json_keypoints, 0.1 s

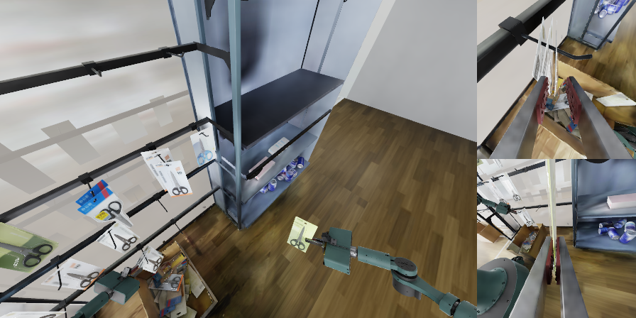R 516 -288 667, 41 78 -46, 82 -54 -20, 2. L 448 498 433, 67 -20 -71, -27 -96 1, 18. Base. Camera 304 0 1383, 68 0 -73, 0 -100 0
{"right": {"points": [466.7, -381.9, 722.3, 507.2, -281.9, 668.8, 525.0, -293.7, 664.5]}, "left": {"points": [367.5, 521.8, 518.7, 442.9, 479.8, 433.2, 453.3, 516.6, 432.9]}, "base": [0.0, 0.0, 0.000]}

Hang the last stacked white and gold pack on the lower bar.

{"right": {"points": [466.7, -381.9, 722.4, 508.0, -282.3, 668.8, 524.3, -293.1, 664.8]}, "left": {"points": [359.1, 519.3, 525.9, 434.3, 475.7, 440.5, 445.6, 516.0, 440.1]}}
